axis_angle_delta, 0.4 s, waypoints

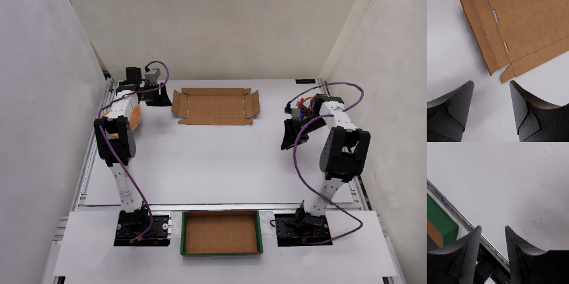R 301 -265 90, 0 64 -77, 37 -72 -59, 35. L 532 255 95, 56 -50 -66, -35 -87 35, 53. Camera -181 18 937, 51 1 -86, 0 -100 -1

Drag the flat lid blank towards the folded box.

right position: 0.0 0.0 -0.1; rotation: -0.94 -0.23 0.27 0.1; gripper: 3.6
left position: 1.2 0.4 -1.7; rotation: -0.60 0.63 0.50 26.7; gripper: 5.4
